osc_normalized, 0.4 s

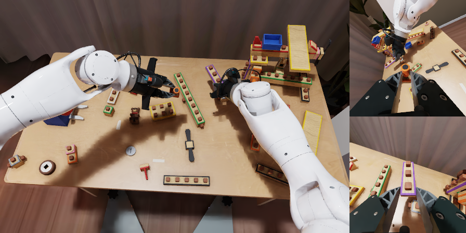R 648 -176 99, 70 32 -64, 44 -90 3, 30. L 518 -11 222, 24 -73 -64, -89 10 -44, 14. Camera 105 -46 829, 47 3 -88, 7 -100 0

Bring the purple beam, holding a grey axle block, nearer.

[0.060, -0.096, -0.086, 0.012, 0.051, -0.155, 1.00, 0.000, 0.000, 0.000, 0.000, 0.000, 0.000, 1.00]
